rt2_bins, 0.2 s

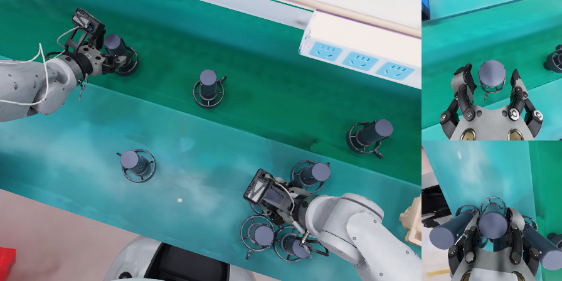R 313 -121 130, 12 49 -87, 97 -24 0, 52. L 565 364 121, 80 -27 -53, -31 -95 1, 79. Camera 231 -3 942, 20 6 -98, 30 -95 0

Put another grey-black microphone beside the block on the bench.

0 128 127 127 129 128 128 110 129 128 126 128 127 127 172
